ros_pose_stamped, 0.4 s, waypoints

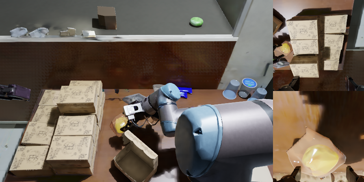R 547 82 49, 6 67 -74, -100 9 0, 87. L 374 360 425, 50 -2 -87, 2 100 -1, 88. Camera -1 3 862, 68 2 -74, 1 -100 -1
right_pose: {position: {x: 0.5468, y: 0.0824, z: 0.0486}, orientation: {x: -0.631, y: 0.688, z: 0.243, w: 0.264}}
right_gripper: {position: 0.0869}
left_pose: {position: {x: 0.3740, y: 0.3603, z: 0.4248}, orientation: {x: 0.009, y: 0.966, z: -0.008, w: 0.259}}
left_gripper: {position: 0.0875}

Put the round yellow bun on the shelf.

right_pose: {position: {x: 0.5526, y: 0.0925, z: 0.0247}, orientation: {x: -0.631, y: 0.688, z: 0.242, w: 0.264}}
right_gripper: {position: 0.0871}
